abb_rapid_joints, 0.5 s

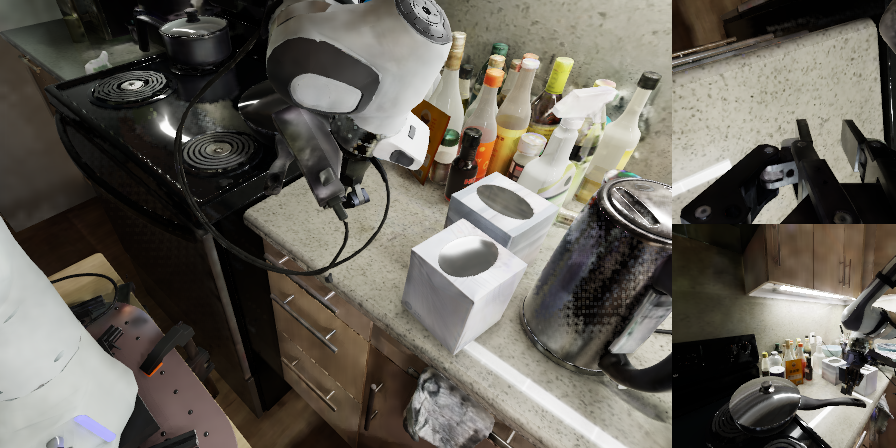R joints -2 -1 -10 -146 38 135 -28, 431 -11 115, 2 44 -90, 20 88 44, 29. Camera 73 -393 534, 52 52 -68, 71 -71 0
MoveAbsJ [-1.7,-1.0,-10.4,-145.7,37.8,134.5,-28.5], vmax, fine, tool0;
g_MoveTo 29.4;

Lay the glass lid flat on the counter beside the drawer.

MoveAbsJ [8.1,3.2,-1.3,-128.9,20.4,131.8,10.9], vmax, fine, tool0;
g_MoveTo 55.6;
